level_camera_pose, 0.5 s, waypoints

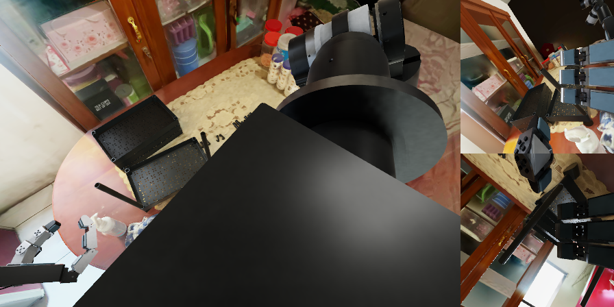R -26 722 301, -41 0 91, 91 2 41, 37, tips -111 -65 131, -107 -109 131, -81 -126 130, -58 -144 123. L -440 615 108, -7 6 100, 100 -1 7, 48, tips -111 64 133, -113 119 134, -88 137 135, -64 155 127. Base. Head -52 62. Camera 876, 0 89 46, 100 0 0
R494680325459500591591502541037t500500500i500500500m500500500r500500500 L390654277493506600600499507048t500500500i500500500m500500500r500500500 B500500500 E500500

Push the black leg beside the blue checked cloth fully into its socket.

R494681325459502591591501541036t500499499i501502500m500501500 L396654280498504600600499502047
